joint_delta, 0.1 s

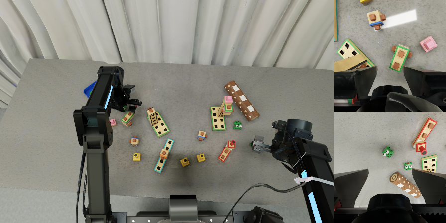R joints -19 72 46 -46 0 0, 246 -334 193, 28 -8 -96, 32 95 1, 79. L joints 0 149 127 -76 10 17, 459 222 98, -15 -15 -98, 27 94 -19, 52. Camera 55 30 936, 43 1 -90, -1 -100 -2

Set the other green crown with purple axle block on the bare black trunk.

L485469433568445574501
